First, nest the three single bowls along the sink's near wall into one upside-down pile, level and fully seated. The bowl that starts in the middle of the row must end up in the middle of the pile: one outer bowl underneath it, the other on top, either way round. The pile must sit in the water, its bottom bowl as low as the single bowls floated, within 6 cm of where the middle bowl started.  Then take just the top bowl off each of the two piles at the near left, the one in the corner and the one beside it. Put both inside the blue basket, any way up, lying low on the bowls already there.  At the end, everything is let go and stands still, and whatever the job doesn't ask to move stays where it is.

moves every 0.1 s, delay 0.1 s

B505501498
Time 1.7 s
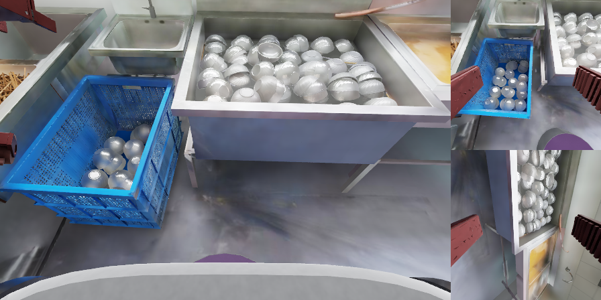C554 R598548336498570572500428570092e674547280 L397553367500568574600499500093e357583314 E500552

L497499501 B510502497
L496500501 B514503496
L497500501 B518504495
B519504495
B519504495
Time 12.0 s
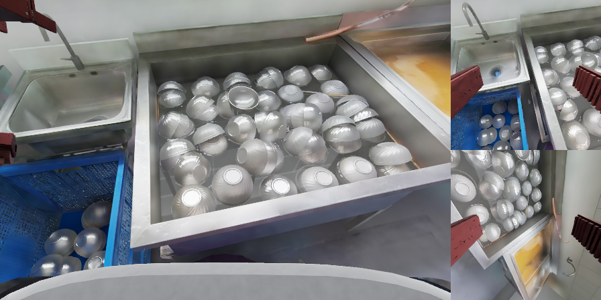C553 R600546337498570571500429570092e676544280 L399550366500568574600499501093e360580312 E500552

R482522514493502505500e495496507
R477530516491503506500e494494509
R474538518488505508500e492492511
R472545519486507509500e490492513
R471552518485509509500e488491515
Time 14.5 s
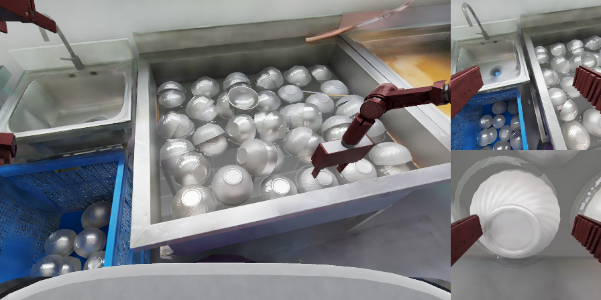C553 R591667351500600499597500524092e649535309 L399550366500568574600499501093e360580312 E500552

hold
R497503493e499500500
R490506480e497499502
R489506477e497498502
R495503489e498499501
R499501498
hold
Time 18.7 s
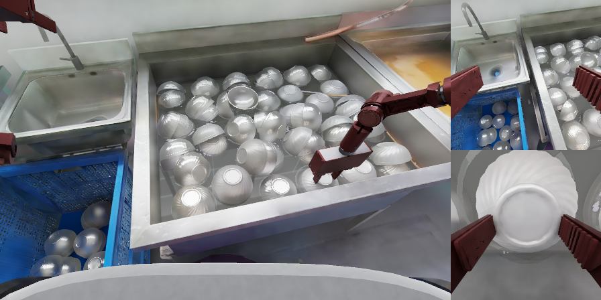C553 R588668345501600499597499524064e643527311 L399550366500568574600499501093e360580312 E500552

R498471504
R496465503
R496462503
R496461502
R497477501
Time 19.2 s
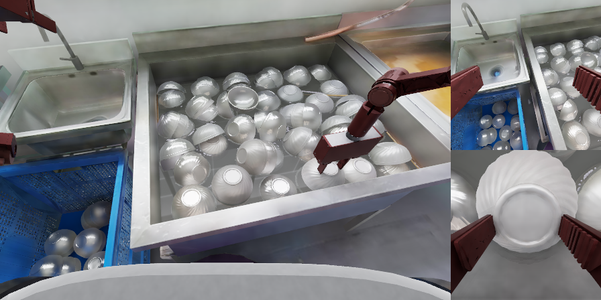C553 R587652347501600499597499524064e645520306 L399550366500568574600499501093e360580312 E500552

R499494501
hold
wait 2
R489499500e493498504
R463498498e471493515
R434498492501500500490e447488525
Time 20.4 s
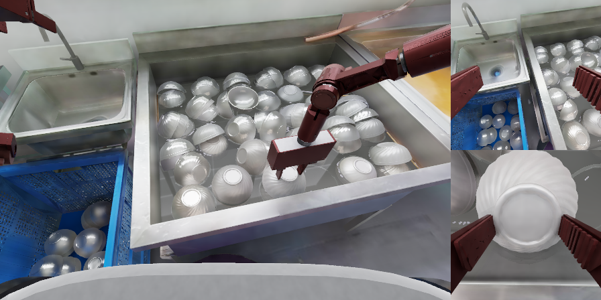C553 R550648337500600499597500524064e616513316 L399550366500568574600499501093e360580312 E500552

hold
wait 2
R502514501e496507505
R505540502e490522513
R505545500e489525515
R503524498e494514508
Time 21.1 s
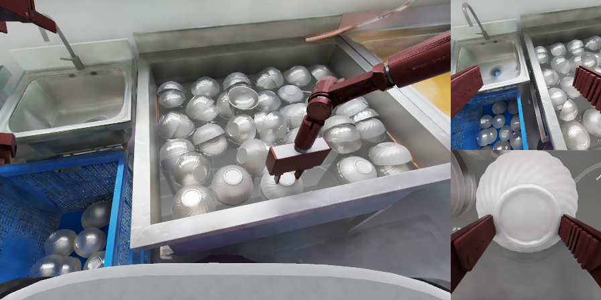C553 R550658338500600499597500524064e613517319 L399550366500568574600499501093e360580312 E500552

R501505499
hold
hold
hold
R510500505e508500498
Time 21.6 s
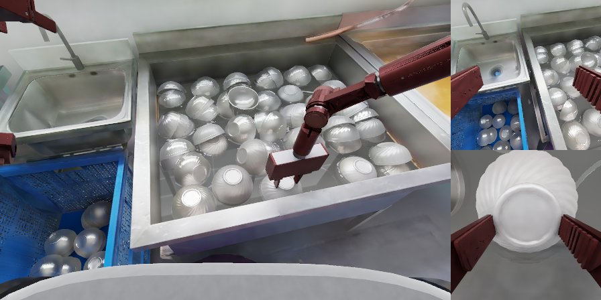C553 R551662337500600499597500524064e614521320 L399550366500568574600499501093e360580312 E500552

R534499515e528501493
R559500521e549504487
R571501519e559507481
R566503511e554508479
R543503504e535507485
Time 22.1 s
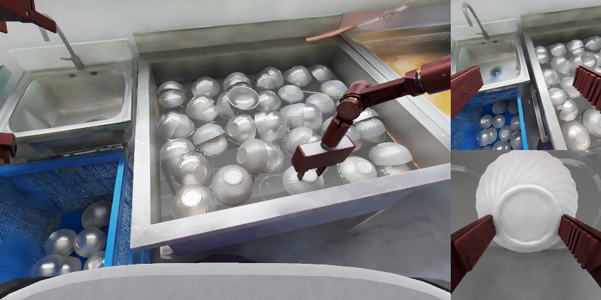C553 R576663345500600499597500525064e631522315 L399550366500568574600499501093e360580312 E500552

R517502501e514504494
R503500500
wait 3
R500501500
R500502500
R500503500
R500502500
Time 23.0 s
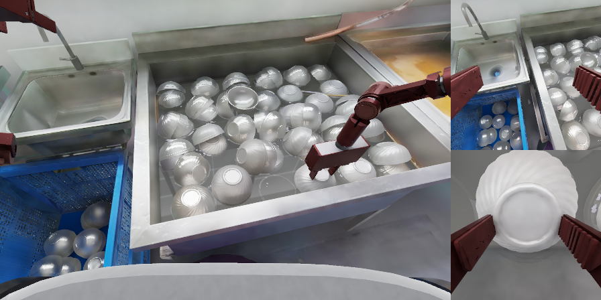C553 R583663346500600500597500524064e639523312 L399550366500568574600499501093e360580312 E500552

R500502500e493496502
R499503500e492495503
R500503500
hold
R500502500
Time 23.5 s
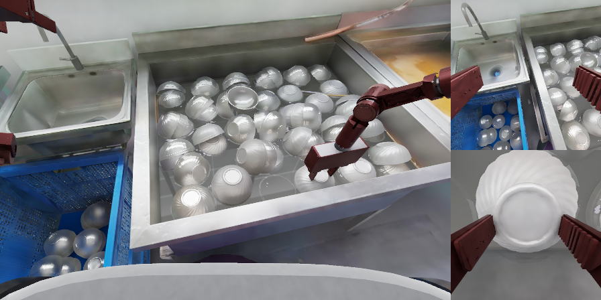C553 R583665346500600500597500524064e637523312 L399550366500568574600499501093e360580312 E500552

R500503500
R500503500
R500500500
R500500500
R500500500
R500499500
R500499499
hold
R500499500500500500514
R500500500500500500512
R500500500500500500505
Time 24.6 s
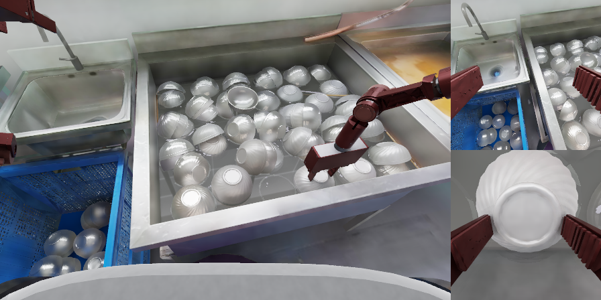C553 R583665346500600500597500524073e637523312 L399550366500568574600499501093e360580312 E500552

hold
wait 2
R500493500
R500486500
R510478503
R519470505
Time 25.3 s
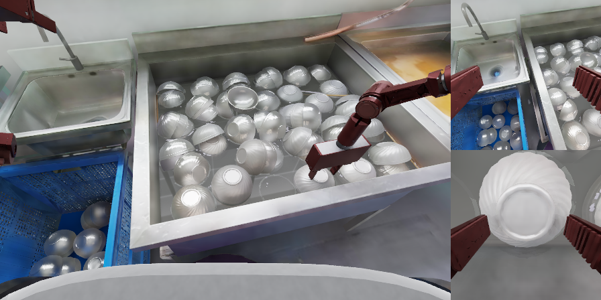C553 R584661346500600500597500525076e638521311 L399550366500568574600499501093e360580312 E500552

R512481504
R503496502
hold
hold
R508502506e507506498
R531509522501499501500e525522492
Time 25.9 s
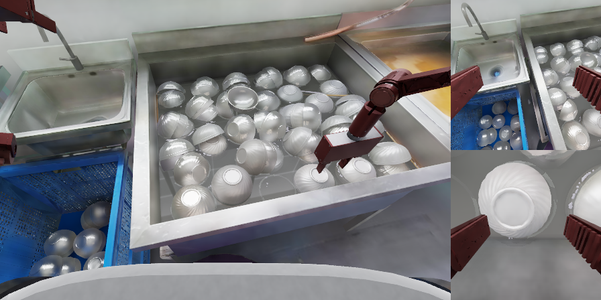C553 R589654348500600500597500525076e645520305 L399550366500568574600499501093e360580312 E500552

R561518534e543539483
R585525530e550547474
R589526517499502499500e544543471
R563519504e528528478
R526508499e512511490
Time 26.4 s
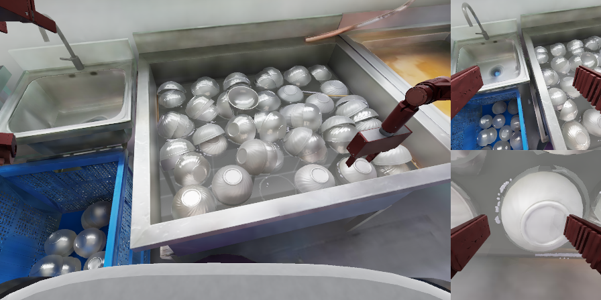C553 R624665360500600500597500526076e663537297 L399550366500568574600499501093e360580312 E500552

R505502499
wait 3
R499501500
hold
R499502500
R499502500e491489508
R499502500e490487509
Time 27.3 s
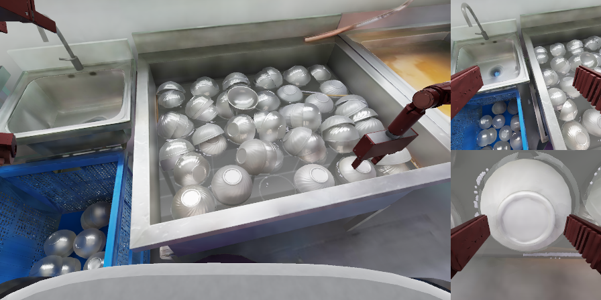C553 R628667360500600499597500525076e666539295 L399550366500568574600499501093e360580312 E500552

R499501501500501499500
R500501501
R500502501
R500503500
R500502500e494493505
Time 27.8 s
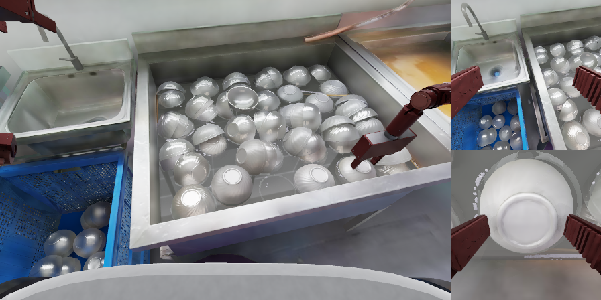C553 R628668360501600499597499524076e663536297 L399550366500568574600499501093e360580312 E500552

R500502500e493491506
R500502500
R500502501
R500503500
R500502500
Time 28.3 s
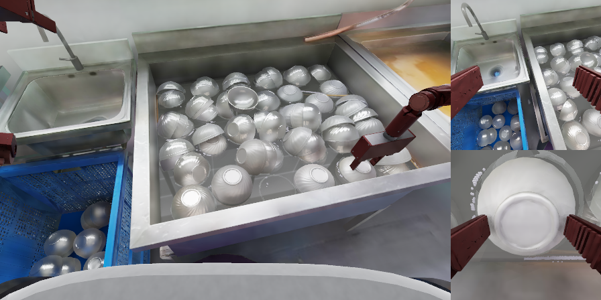C553 R628669360501600499597499524076e661534299 L399550366500568574600499501093e360580312 E500552

R500502500e494494505
R499503500e493493506
R500500500
R500500500
hold
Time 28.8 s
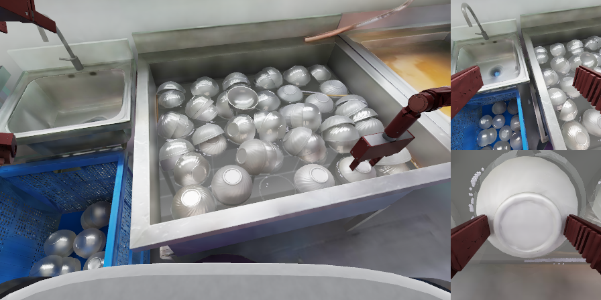C553 R628670360501600500597499524076e659533300 L399550366500568574600499501093e360580312 E500552

hold
R500498500
R500496500500499501500
R500497501500499501494
R500499500500500500494
R499499500500500500478e496495503
R500500501500500500480e496495503
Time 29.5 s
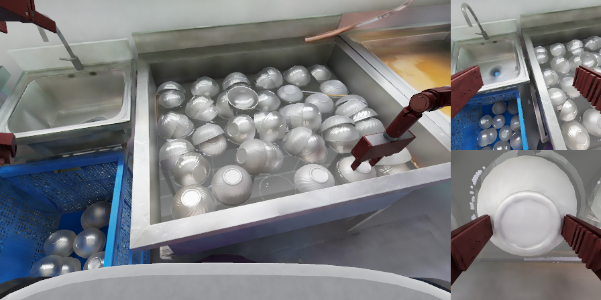C553 R628669360500600499597500525067e660532299 L399550366500568574600499501093e360580312 E500552

R500500500500500500486
R500500500500500500486
R500500500500500500486
R499488499
R498477498
R495466498
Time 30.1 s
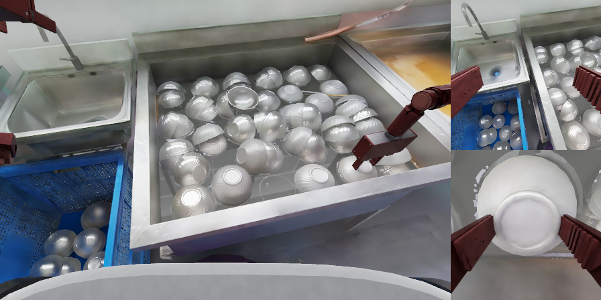C553 R627666359500600499597500525064e659529299 L399550366500568574600499501093e360580312 E500552

R493458498
R492455498
R491455498
R495474499
R499494501
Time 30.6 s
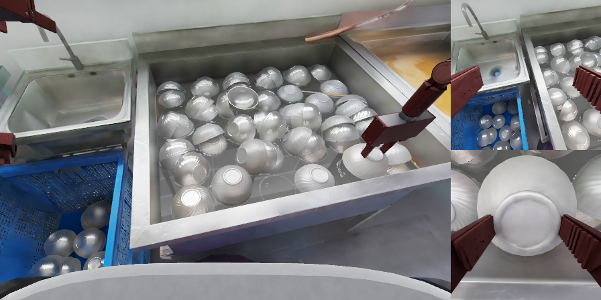C553 R624645358500600499597500525064e660519292 L399550366500568574600499501093e360580312 E500552

hold
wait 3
R488498500e494496504
R457496498501500499490e478487515
R425497490e460479526
R412501478e449478530
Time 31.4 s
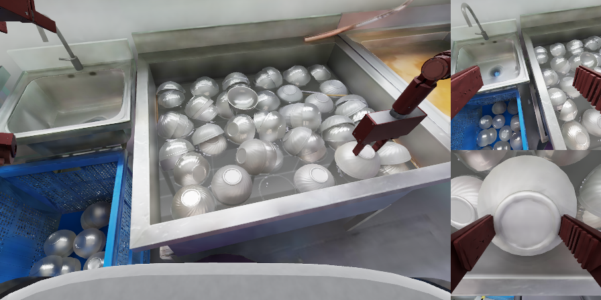C553 R611643357501600500597499524064e655515295 L399550366500568574600499501093e360580312 E500552

R420505471e450481526
R448505476499499500490e465489517
R480503489e486496507
R497501498
hold
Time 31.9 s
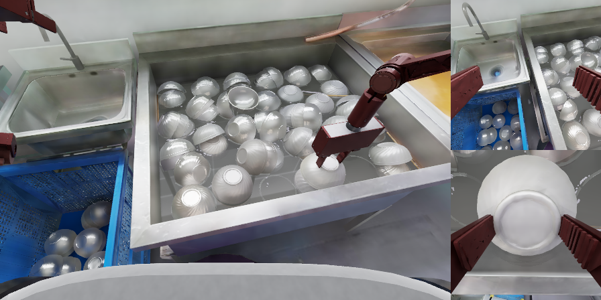C553 R583644347501600499597500524065e637509305 L399550366500568574600499501093e360580312 E500552

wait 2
R500514501e497507507
R500541501e491521519
R500545498e489523520
R500523497e494512510
R500505499
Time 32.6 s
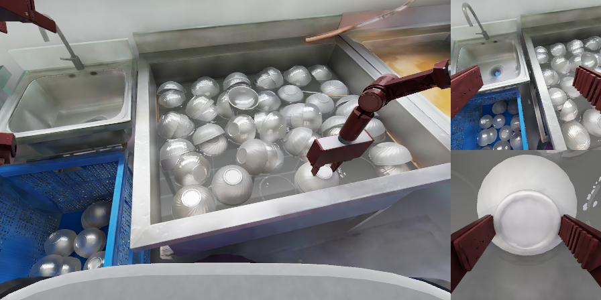C553 R583658346500600499597500524065e634515310 L399550366500568574600499501093e360580312 E500552

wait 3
R500501500
R500502500
R500502500
R501502500
R500503500
R500503500
